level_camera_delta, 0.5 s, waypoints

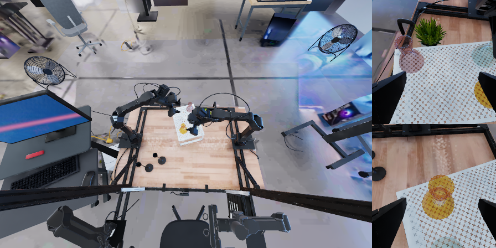R -2 759 374, -71 70 9, 12 0 99, 79. L -72 720 502, 73 68 9, 13 -2 -99, 79. Camera 1010, -2 89 45, 100 2 0

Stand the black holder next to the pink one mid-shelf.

R500500500501501499501 L415526278495584490501
